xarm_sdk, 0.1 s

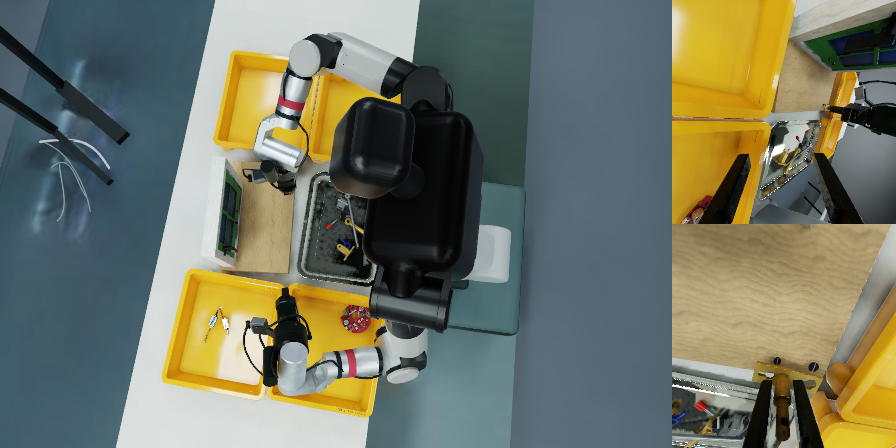R 338 -123 75, -1 -1 -100, 27 -96 1, 16. L 269 247 144, 23 -67 -71, 24 -67 70, 63. Camera 127 276 1457, 3 -20 -98, -99 -14 0
right.set_servo_cartesian([337.6, -122.7, 74.6, 179.5, 0.6, 15.8])
right.set_gripper_position(213)
left.set_servo_cartesian([269.4, 247.0, 144.5, 135.2, 0.1, 19.3])
left.set_gripper_position(842)

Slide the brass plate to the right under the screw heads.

right.set_servo_cartesian([347.8, -129.2, 75.6, 179.4, 0.1, 19.3])
right.set_gripper_position(0)
left.set_servo_cartesian([269.3, 247.0, 144.4, 135.2, 0.1, 19.3])
left.set_gripper_position(841)
